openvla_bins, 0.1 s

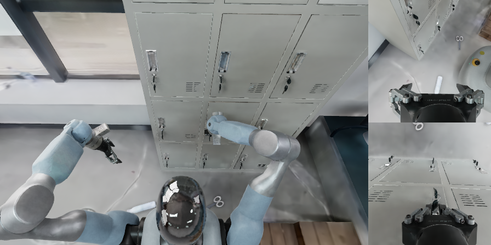R 161 75 1298, 0 21 98, -100 2 -1, 17. L -337 163 1084, 26 42 87, 50 71 -50, 103. Camera 1778, 0 -56 -83

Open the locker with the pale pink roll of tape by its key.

129 132 125 128 125 124 0 128 128 128 128 128 128 255
